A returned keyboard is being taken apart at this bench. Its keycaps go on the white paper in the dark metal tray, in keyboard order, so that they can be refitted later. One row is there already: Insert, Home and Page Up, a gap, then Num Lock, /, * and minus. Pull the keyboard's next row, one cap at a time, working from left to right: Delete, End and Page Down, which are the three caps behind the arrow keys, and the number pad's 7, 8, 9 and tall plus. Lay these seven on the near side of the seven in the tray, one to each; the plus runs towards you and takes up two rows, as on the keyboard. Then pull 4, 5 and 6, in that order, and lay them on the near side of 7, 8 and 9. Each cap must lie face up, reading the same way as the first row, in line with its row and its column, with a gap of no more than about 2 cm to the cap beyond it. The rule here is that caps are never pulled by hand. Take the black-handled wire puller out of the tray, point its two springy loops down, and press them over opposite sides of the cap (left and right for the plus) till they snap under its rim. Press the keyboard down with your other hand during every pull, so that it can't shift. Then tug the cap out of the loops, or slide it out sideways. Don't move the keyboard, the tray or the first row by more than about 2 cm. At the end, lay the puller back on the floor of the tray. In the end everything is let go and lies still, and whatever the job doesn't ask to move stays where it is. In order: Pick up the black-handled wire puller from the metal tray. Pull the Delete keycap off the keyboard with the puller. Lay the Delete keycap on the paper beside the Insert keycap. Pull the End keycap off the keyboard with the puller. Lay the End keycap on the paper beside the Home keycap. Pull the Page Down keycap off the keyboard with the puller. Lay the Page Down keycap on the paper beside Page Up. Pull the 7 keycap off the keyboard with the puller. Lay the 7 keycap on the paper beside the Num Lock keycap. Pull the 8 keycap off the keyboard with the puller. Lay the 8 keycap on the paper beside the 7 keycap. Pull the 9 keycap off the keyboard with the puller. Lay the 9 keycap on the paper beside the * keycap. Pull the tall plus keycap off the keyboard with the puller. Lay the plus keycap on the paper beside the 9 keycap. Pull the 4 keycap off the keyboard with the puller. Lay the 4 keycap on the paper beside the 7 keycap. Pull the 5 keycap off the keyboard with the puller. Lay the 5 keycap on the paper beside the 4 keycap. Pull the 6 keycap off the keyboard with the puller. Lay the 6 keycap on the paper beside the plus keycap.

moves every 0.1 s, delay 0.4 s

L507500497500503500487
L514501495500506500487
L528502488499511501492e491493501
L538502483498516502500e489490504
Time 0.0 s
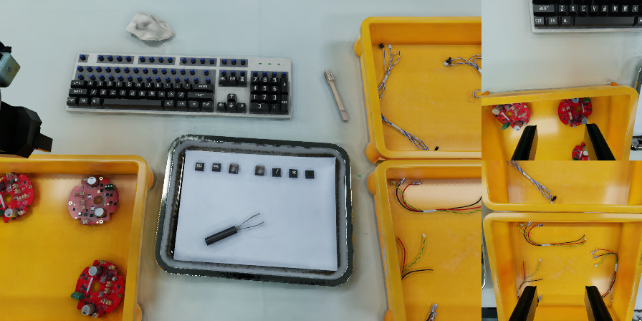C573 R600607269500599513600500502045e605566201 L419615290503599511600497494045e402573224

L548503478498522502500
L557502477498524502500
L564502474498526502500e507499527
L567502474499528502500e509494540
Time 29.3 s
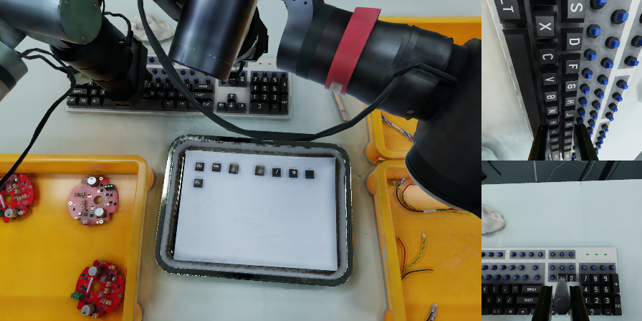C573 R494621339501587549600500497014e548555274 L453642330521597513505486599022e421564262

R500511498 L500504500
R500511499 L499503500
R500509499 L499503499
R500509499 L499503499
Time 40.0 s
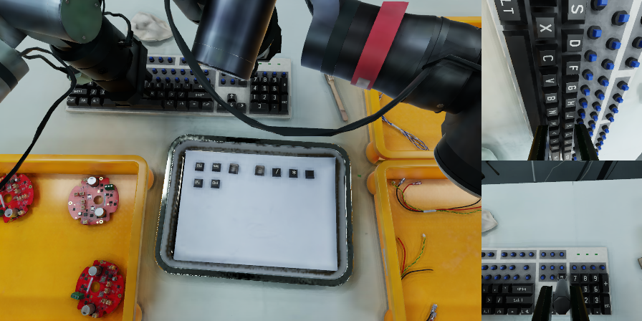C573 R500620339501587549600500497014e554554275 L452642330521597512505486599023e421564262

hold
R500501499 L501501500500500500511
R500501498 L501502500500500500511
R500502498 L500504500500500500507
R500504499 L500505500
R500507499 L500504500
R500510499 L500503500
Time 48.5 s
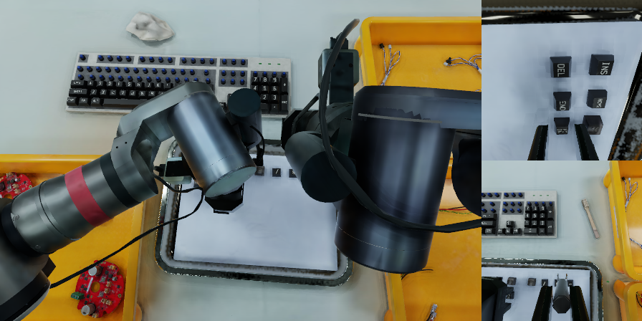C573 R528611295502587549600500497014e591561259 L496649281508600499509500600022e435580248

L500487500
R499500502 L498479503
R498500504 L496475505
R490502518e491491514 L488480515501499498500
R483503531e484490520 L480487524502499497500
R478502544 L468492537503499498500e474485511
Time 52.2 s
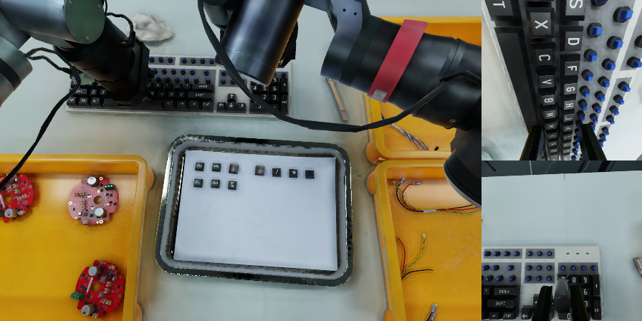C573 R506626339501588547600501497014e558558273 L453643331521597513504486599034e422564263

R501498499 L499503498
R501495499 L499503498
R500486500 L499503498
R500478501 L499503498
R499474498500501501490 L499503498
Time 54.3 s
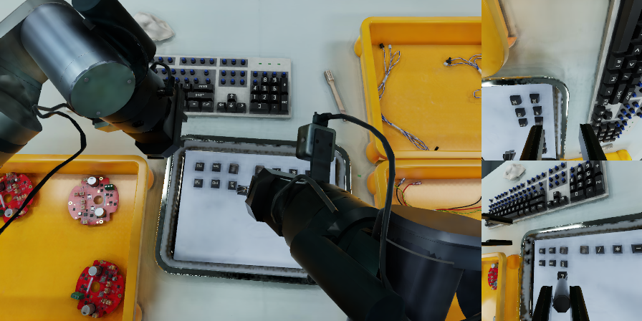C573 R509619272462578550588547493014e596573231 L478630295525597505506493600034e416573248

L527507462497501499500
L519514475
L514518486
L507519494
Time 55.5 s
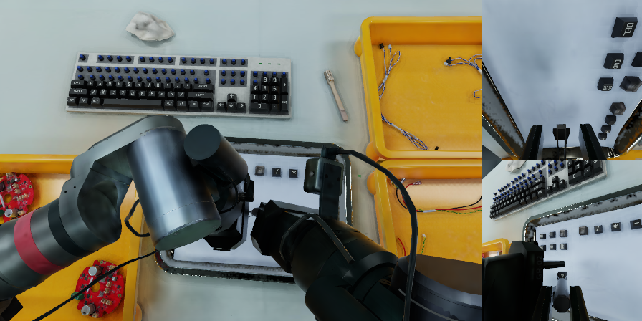C573 R509620266460577550586550493014e599573223 L500638266527596498509500600034e425582238

L500500500500500500480
L500500500500500500484
L500500500500500500484
L500500500500500500484
hold
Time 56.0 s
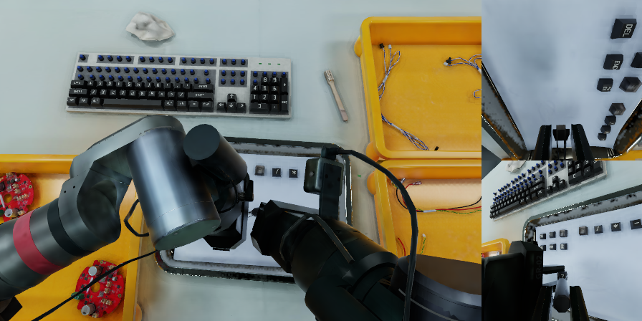C573 R509620266460577550586550493014e599573223 L500638266527596498508500600016e425582238

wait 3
R502498500 L499502500
R503495500 L498504500
R505491500 L494508500
R506488501 L491512501
R509490505500500498490 L496509502
R512491509500500496490 L498506502
R521492523500499490490 L506503509
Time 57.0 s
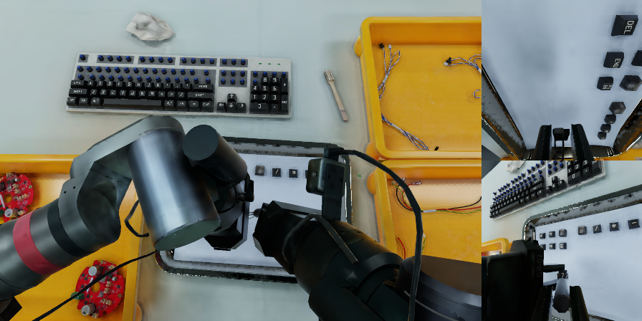C573 R511618266460577549586550493014e600572224 L499640266528596498508500600016e425582237

R528494532500498485490 L513501516
R534492543501498482490e500488534 L519498523
R539493546500499479490e498486535 L521499525500500501490
R538493546500499480490 L519501523
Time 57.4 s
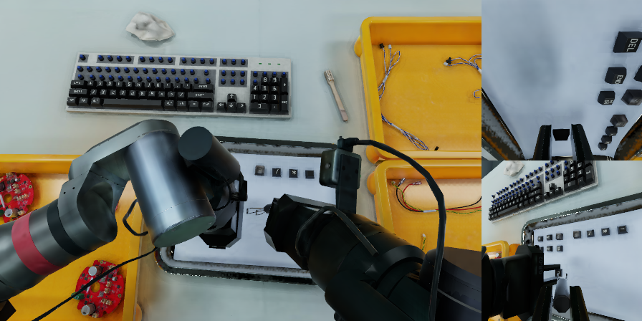C573 R517615269466581547590542493014e602569229 L498643268527596497508500600016e426582238

R535493544500499482490 L517504520
R527494533501500486490 L509508512
R518495523501500491490 L505509505
R509498511500499496490 L501510501
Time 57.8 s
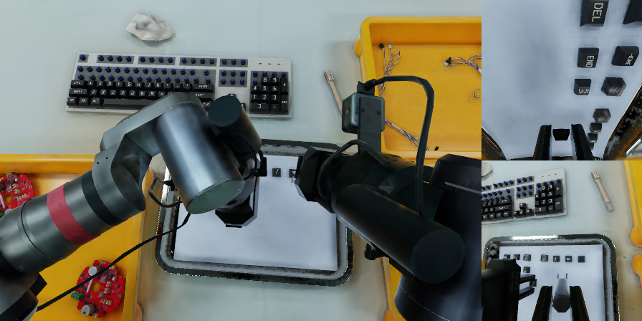C573 R532613286488588546599515496014e602564242 L506643277526597497508500600016e433581244

R503498505 L501509499
L501506499
L501503499
Re500494506
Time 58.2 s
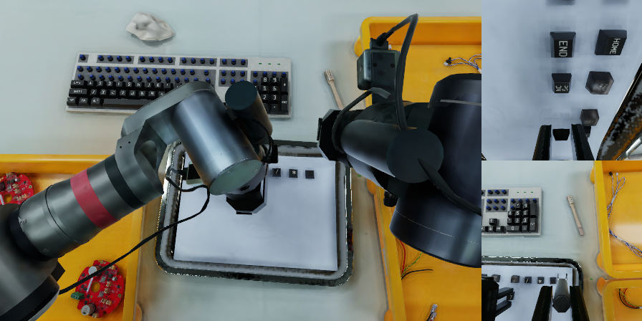C573 R540611295501589546600501497014e601560249 L508646280526597498508500600016e437581247

Re500494506
hold
hold
hold
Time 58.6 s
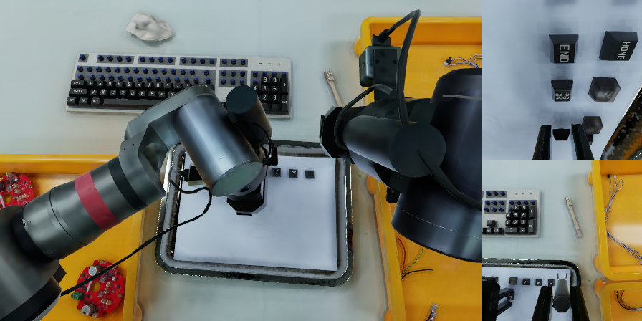C573 R540611296501589546600501497014e602559249 L508648280526597497508500600016e438581246

hold
L500500500500500500514
L500500500500500500506
hold
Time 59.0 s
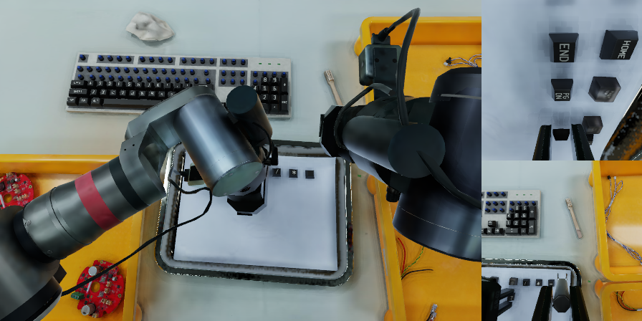C573 R540611296501589546600500497014e602558250 L508648280526597498508500600016e438581246

hold
hold
hold
hold
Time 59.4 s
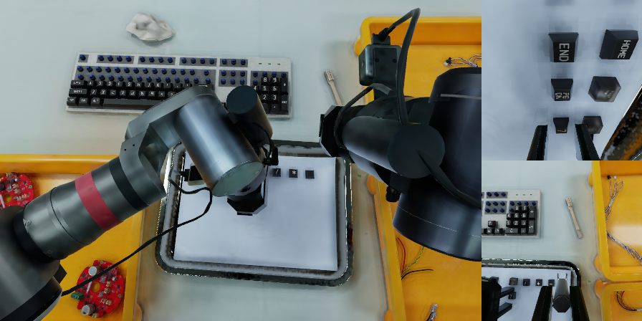C573 R540611296501589546600500497014e602558251 L508649280526597498508500600023e438581246

R499500502 L500494500
R498501504 L500487500
R488502516 L498479502
R480503527 L496475504
R472502540 L487480514502499500500
R468503547 L478486522
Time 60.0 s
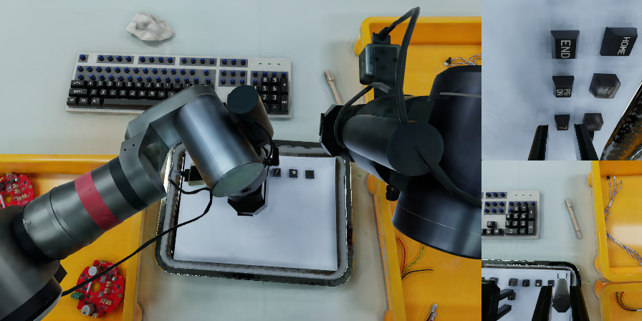C573 R540611297501589546600500496014e600558253 L509646280526597497509500600022e437581247

R464503551 L465492531502499502500
R463504552 L459495538503499502500
R465506549 L451497545504498501500
R469508544 L448496548504498501500
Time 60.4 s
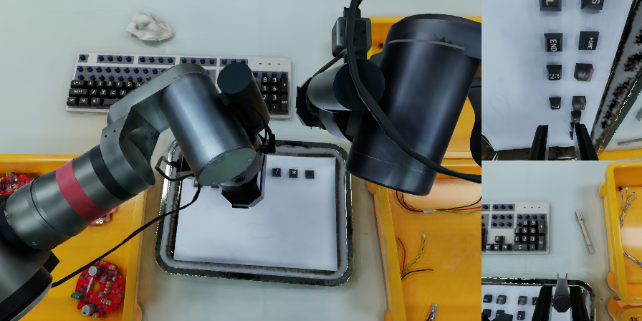C573 R530613312501589546600500497014e589560260 L504638285526597499508499600022e433579249

R477510531 L445495550504497502500
R483511522 L446494550504497501500
R492511510 L449496547504498501500
R497508502 L452497545504498501500e496488511
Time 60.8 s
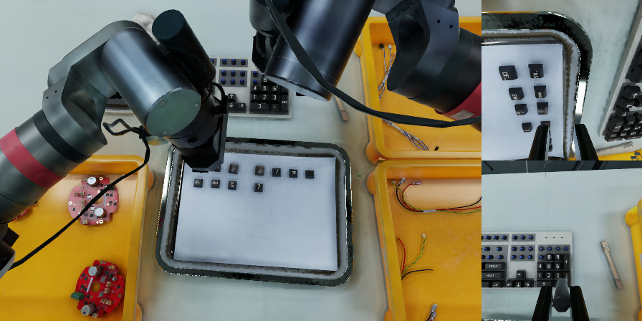C573 R517615331501589546600500497014e574559269 L487637299525597503508495600022e425574253

R499505500 L460502537503498501500e501491511
R499503499 L468506531502497500500
L479510520
L488511512
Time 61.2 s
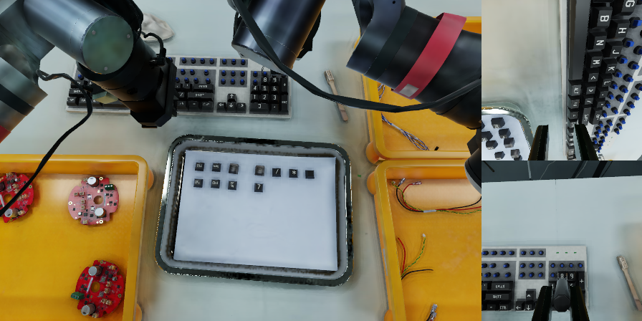C573 R512620339501589546600501496014e564558272 L463636321522597510507488599022e419567258

L498510504
L500507501
L501503500
hold
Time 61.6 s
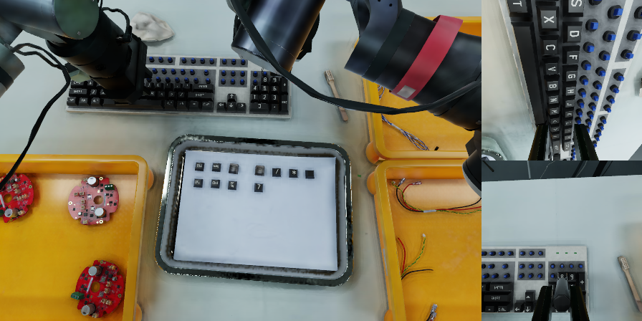C573 R511620339501589546600501496014e564558272 L453640330522597512504487599022e420565261

hold
hold
R500501500 L501501500501500500512
R500503499 L501502500501500500512
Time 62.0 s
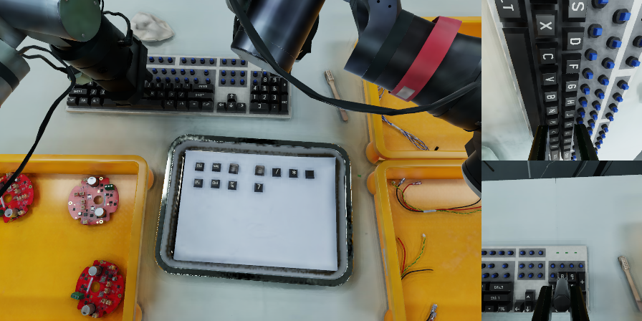C573 R511620339501589546600500497014e564558272 L453642331522597512504487599022e422565262

R501506499 L499504499500500501507
R501508500 L499505500
R501509500 L500504501
R500510500 L501503501
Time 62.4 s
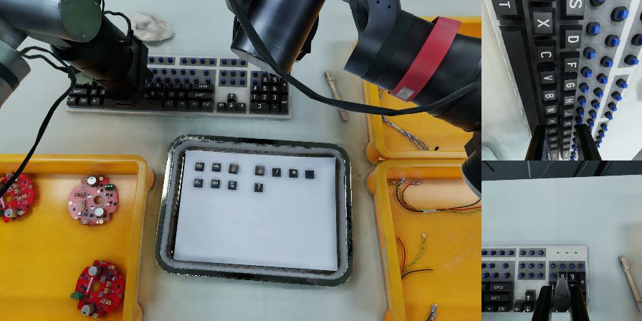C573 R511621338501589546600500497014e564559272 L453642331522597513504486599032e422565262

R500509500 L501503500
R500508499 L500503499
R501505499 L500503499
R501503499 L500503499
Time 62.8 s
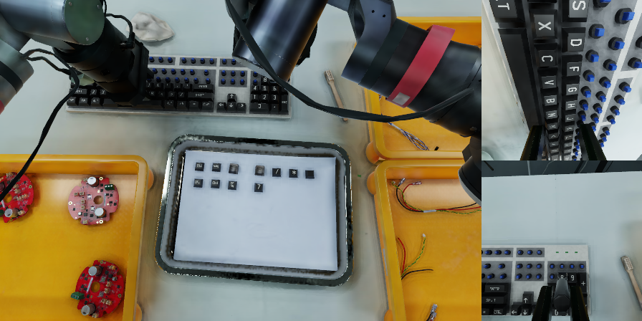C573 R511624339501589547600501497014e563560271 L453643331521597513504486599033e422565262

L500503498
L500503498
R500498500 L500503498
R500495500 L500503498
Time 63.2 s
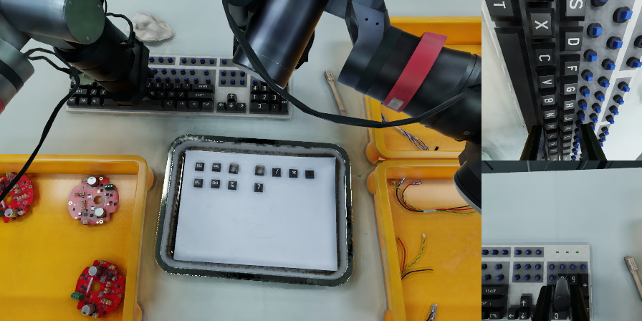C573 R511626338501589546600501497014e563560271 L453643331521597513504486599034e423565262

R500485500 L500503498
R500476501 L500503498
R499473498 L500503498
R499475493500501502490 L500503498
R498483478500501506490 L500495498
R499491466501501508490 L500487498
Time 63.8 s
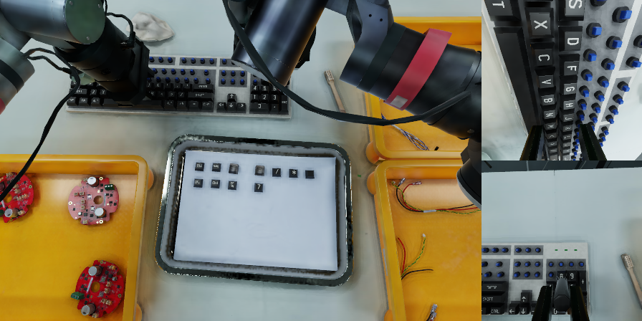C573 R512622338502589546600500497014e564560271 L453643331521597513504486599034e422565262

R500501450501501510490e530525471 L501477497
R499503442501501512490e531528462 L503471494
R499507433500501514490 L512479481499501499500
R499506431501501514490 L519489470498501499500
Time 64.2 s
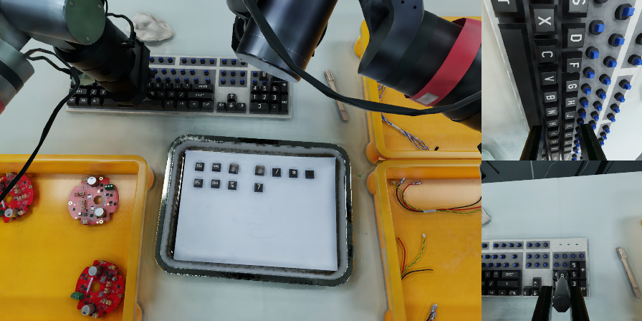C573 R511615329496589546600507496014e571561268 L453641330521597513504486599034e421565261

R499508428500501514490 L527497457497501499500
R499507429500500514490 L530498451497501499500
R500506435500500512490e523512437 L535498444496502498500
R499506440499501511490e518508436 L539498441496502498500e506521474
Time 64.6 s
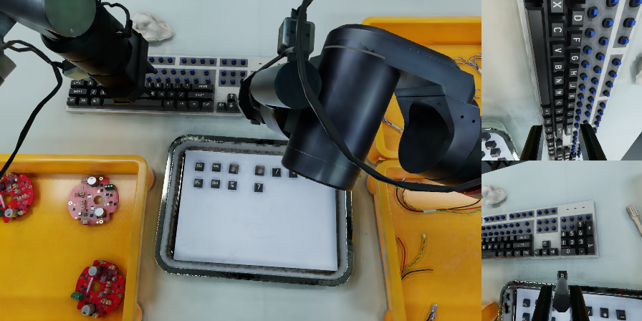C573 R510616303480585549596526494014e584570251 L459632323522597511504488599034e417566258

R499505453499501509490 L541498439496502498500e510522474
R500504464499501507490 L541497438496502498500
R500501481500501504490 L538497442497502499500
R500501491 L536497446497502498500
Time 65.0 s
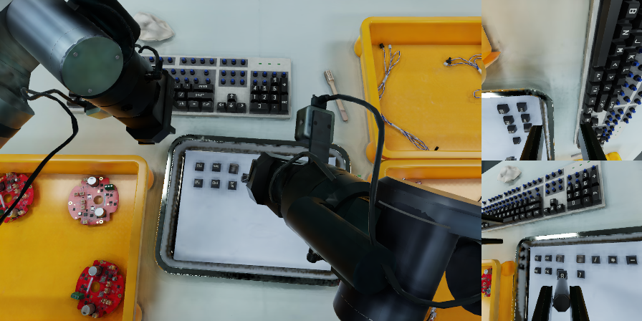C573 R509618276464579550589544494014e594575230 L473631301524597506505493600034e416572249

L531502455497502498500
L527507463497501499500
L519513476e507504495
L514517486e503502498
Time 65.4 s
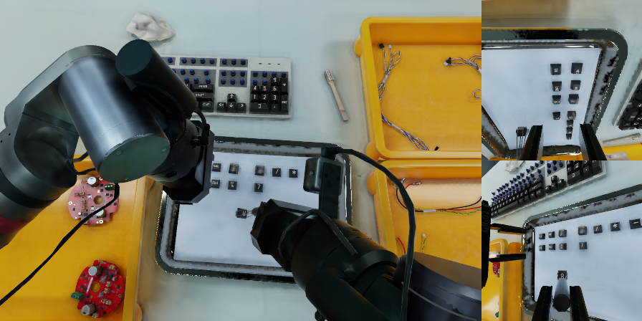C573 R509620266460577550587549493014e598575218 L489629278526596501507497600034e421579241

L507518495
L506516498
L502509499
L500502499
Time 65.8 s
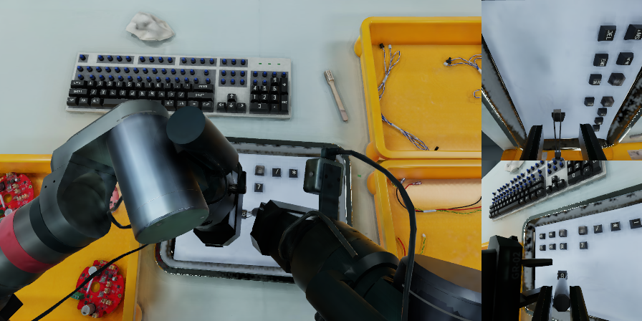C573 R509620266460577549587550493014e598575218 L498633267527596498508500600034e425582237

hold
hold
L500500500500500499466
L500500500500500499466
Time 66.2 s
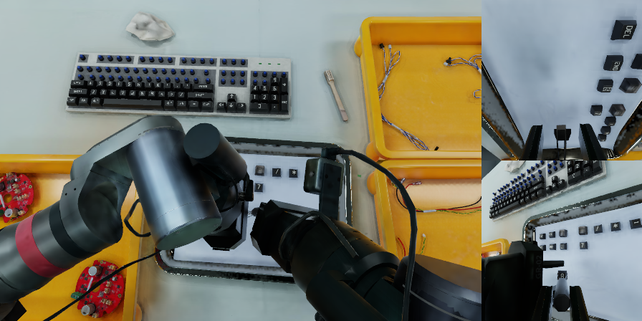C573 R509620266460577550586550493014e598575218 L499638266527596498508500600034e426583236

L499500500500500500480
L500500500500500500484
L500500500500500500484
L500500500500500500484
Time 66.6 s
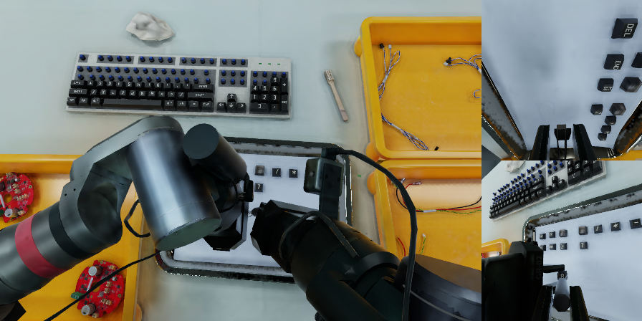C573 R509620266460577550586550493014e598575218 L500638266528596498508500600016e426583236

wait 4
R502497500 L499502501
R504494500 L497504501
R505491500 L494508501
R505487500 L490512501
R510490503500500499490 L496509501
R513492507500499497490 L499506502
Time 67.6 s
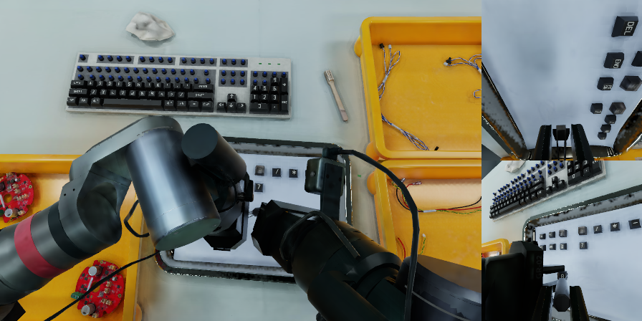C573 R510619266460578549587549492014e599574218 L501638266529596498509500600016e425583236

R523494519500499491490 L510503508
R532495529500499487490 L520501514
R540493537500498483490 L530499519501501500490
R545493540500498481490 L532500521
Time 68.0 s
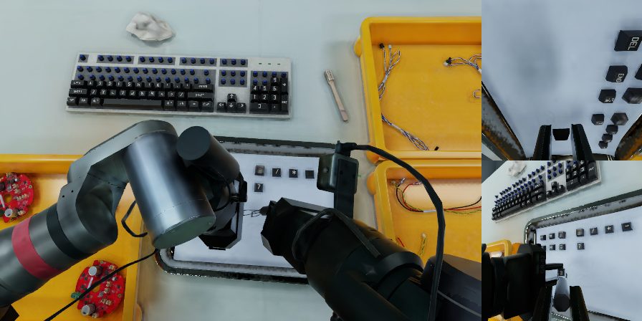C573 R514615267461578549587548493014e601571221 L498642267527596498508500600016e426583236

R546493543500499481490e506483527 L531501521500500501490
R546494541500499481490e504484523 L529502520
R538495534500499485490 L521505513
R531496528500499488490 L512508508
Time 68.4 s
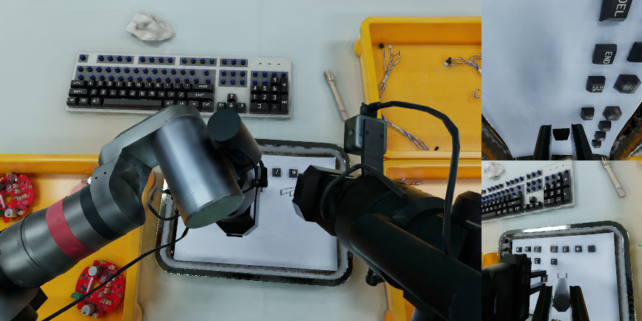C573 R530613280479586547596526495014e605565232 L508643274527596498508500600016e435583241

R518497517500500493490 L504511503e502496508
R507498508500500497490 L502510501e499495509
R502500502 L499508501
L500504501
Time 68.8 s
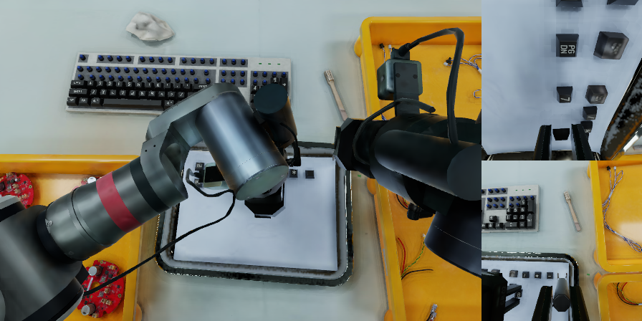C573 R546611294499589546600503497014e607559240 L516646279526597497508501600016e444581247

hold
hold
hold
hold
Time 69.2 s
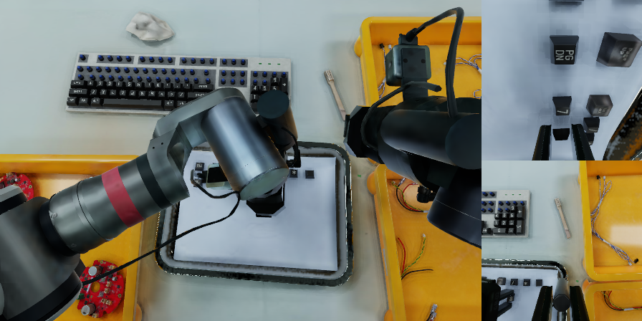C573 R548611296501589546600500497014e607558242 L516649280526597498508500600016e444580249

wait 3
L500500500500501500514
L500500500500500500506
R498500502 L500494500
R497500504 L500488500
R488502515 L498481502e492493511
R480503525 L496475504e490491514
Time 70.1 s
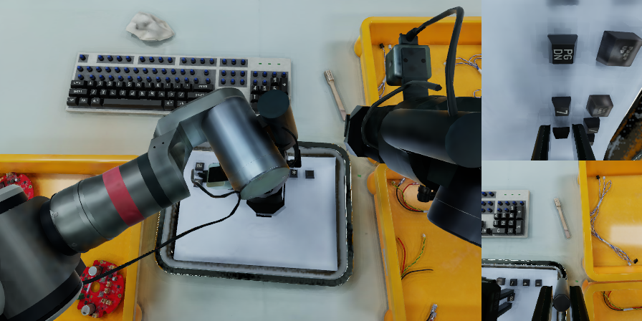C573 R548611296501589546600500497014e607558243 L516649280526597497508500600021e444580249

R470503537 L485480513502501501500
R464505544 L477487519
R461504549 L464493529503499501500
R459505551 L458495535504499501500
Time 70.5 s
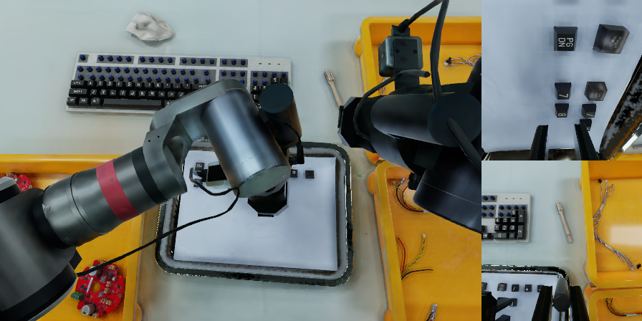C573 R544611302502589546600500497014e601560248 L516641280526596497508501600023e441578252

R461506548 L449497541503498502500
R464507543 L445497544503498501500
R473510533 L442496548504498501500
R480511524 L441496548504497502500e479488504
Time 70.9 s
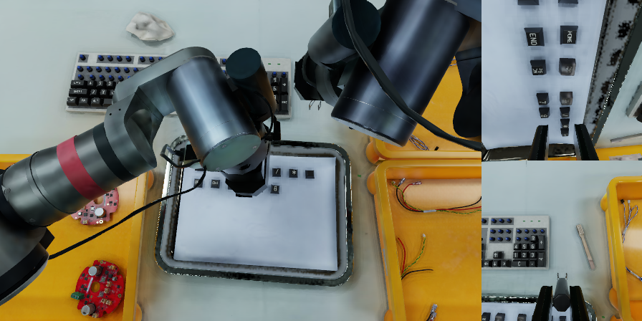C573 R531613320502589546600500497014e587562259 L505637288526597500509497600023e434575255

R490512511 L443495547504497502500e485489504
R496509503 L445496544503498501500
R499506499 L451499539503498501500
R499504499 L456501536503498501500
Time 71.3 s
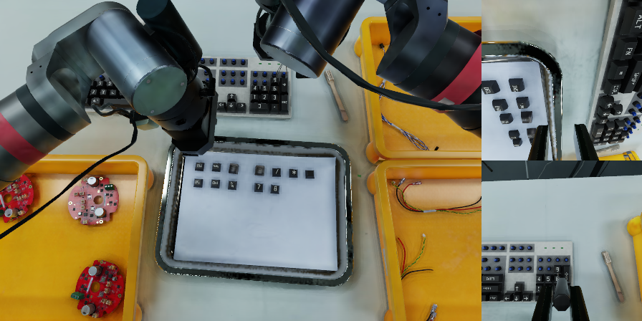C573 R518618337501589546600500497014e570561268 L480636309523597507507492599023e422569258

R499503499 L468507526
R499502499 L475510521502498500500
R499501498 L489512510
R499501498 L497512503
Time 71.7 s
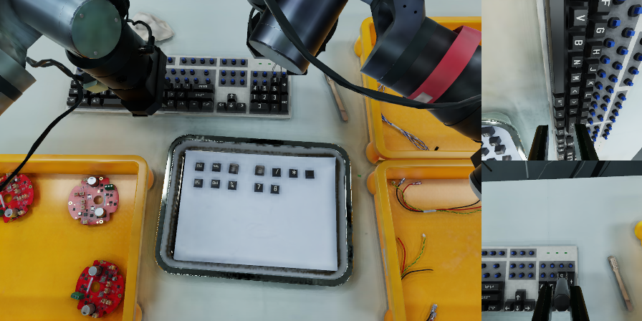C573 R517620339501589546600500497014e567561269 L459636325522597511506488599023e418565260

L501507500
L499503500
hold
hold
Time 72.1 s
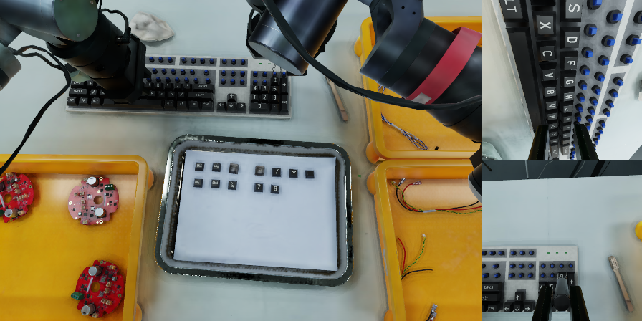C573 R517620338501589546600500497014e567561269 L453641331522597513504486599023e419563262

hold
hold
R500502500 L500501500500500501511
R500503500 L500502500500500501511
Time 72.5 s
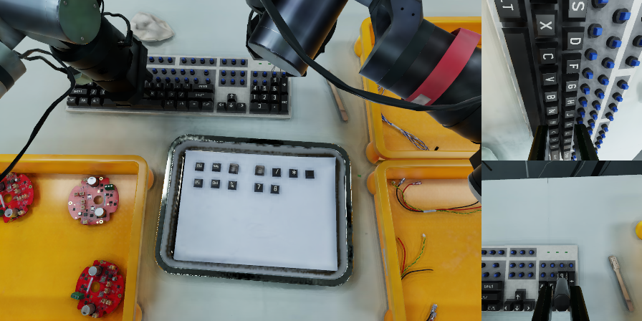C573 R517620338501589546600500497014e567561269 L453642331522597513504486599023e420564262

R500506500 L501504500500500500507
R501509500 L500505500
R501510500 L500504500
R501510500 L499503500
R501509500 L499503499
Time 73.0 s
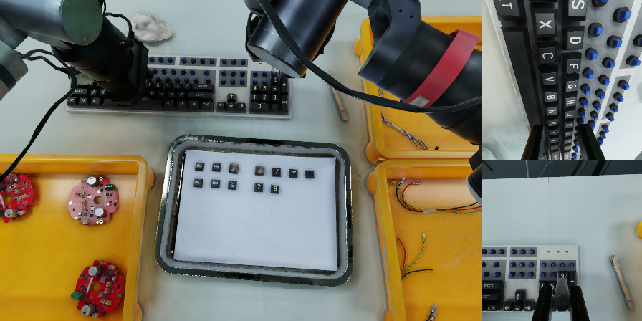C573 R516621338501589546600500497014e567562269 L453642331521597513504486599032e420564262

R501509500 L499503499
R501506499 L499503499
R501503500 L499503498
L499503498
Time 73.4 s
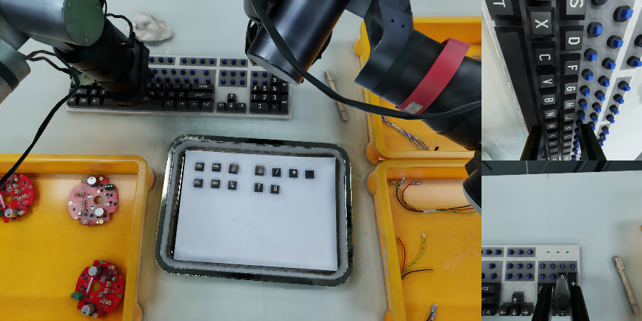C573 R516624338501589546600500497014e566563268 L453643331522597513504485599033e421564263

L499503498
R501498500 L499503498
R501495500 L499503498
R500485500 L499503498
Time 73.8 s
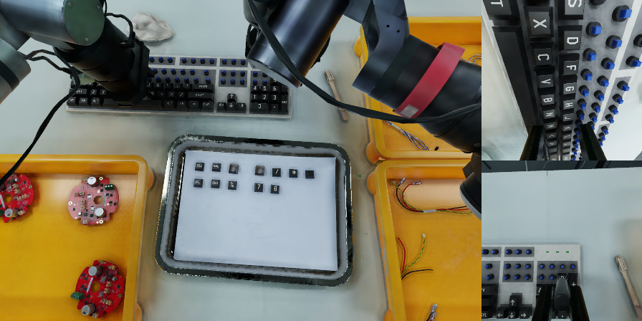C573 R516626338501589546600500497014e566563268 L453643331522597513504485599033e421564263

R500477501 L499503498
R499473499 L499503498
R499475494501501502490 L499503498
R497483479501501506490 L499495498
R497492465501501508490 L499487498
